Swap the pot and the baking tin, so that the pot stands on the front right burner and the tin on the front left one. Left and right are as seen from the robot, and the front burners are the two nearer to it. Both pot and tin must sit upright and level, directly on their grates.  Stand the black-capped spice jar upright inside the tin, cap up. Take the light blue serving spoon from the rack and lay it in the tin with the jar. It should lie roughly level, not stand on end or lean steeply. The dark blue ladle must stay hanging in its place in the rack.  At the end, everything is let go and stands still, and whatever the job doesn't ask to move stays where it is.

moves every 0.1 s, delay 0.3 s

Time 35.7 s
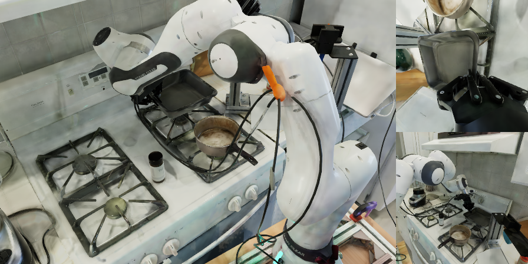C543 R462697502537589527428545447013e526593416

R500490500
R500481500
R499472493500497500490
R499465483499493499490
R498466458499484499490
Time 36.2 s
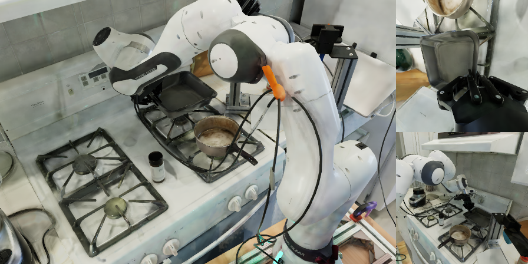C543 R462697502537589527428545447013e527593416

R499469434499476498490
R501476412499468498490
R504480400500462497490
R509482395501459497490
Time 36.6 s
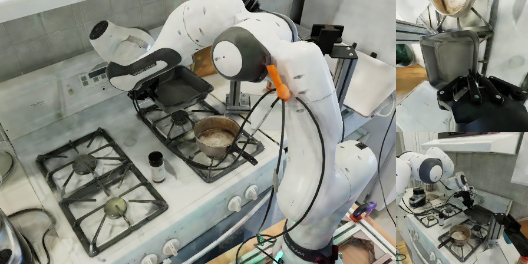C543 R458690499533590530431544442013e528589413

R512483395502459497490
R514483397503458498490
R514482400503458498490
R513482402503458498490
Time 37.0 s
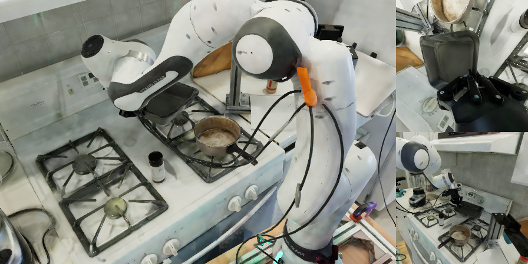C543 R452687472521590538455543422013e536577399

R511482403503459498490
R509482403502460499490
R508482403502460500490
R507481406502461500490
